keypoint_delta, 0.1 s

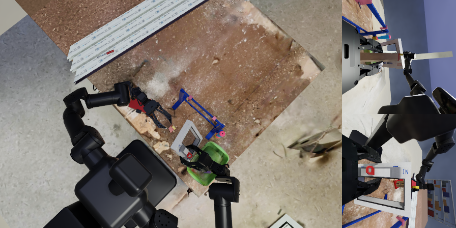R 68 1228 22, -72 58 39, 52 7 85, 54. L -11 1210 164, 68 -2 -73, -73 8 -68, 33. Camera 1492, 0 98 18, 100 0 0

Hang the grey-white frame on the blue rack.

R504528501504444569464435496 L511510480523479524476486480
